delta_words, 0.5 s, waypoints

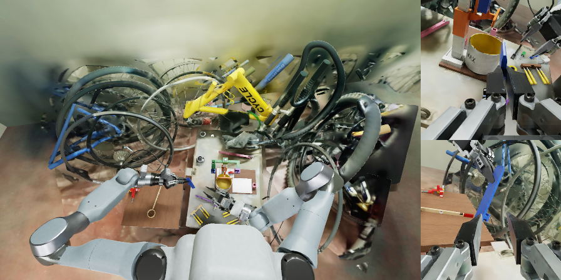R -33 1017 228, -86 8 51, 45 -37 82, 28. L -131 1002 274, 94 33 4, 15 -30 -94, 5. Camera 1187, -1 89 46, 100 1 0

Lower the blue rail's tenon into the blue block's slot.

R open 1 L left 3 up 2 near 7 tipnear 11 ccw 14 tipright 13 close 5
